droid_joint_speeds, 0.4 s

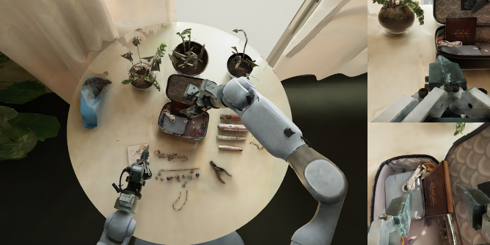R joints 31 76 -83 59 71 -25 -44, 589 120 101, 0 58 -82, 99 -12 -8, 52. L joints 100 -69 -30 -128 -15 10 -4, 416 225 98, 95 -12 -27, -13 -99 -1, 0. Camera 269 71 1353, 20 3 -98, 15 -99 0

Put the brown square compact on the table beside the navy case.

[-0.05, 0.04, -0.01, -0.05, 0.01, 0.02, 0.03, 0.40, 0.00, 0.00, 0.00, 0.00, 0.00, 0.00, 0.00, 1.00]
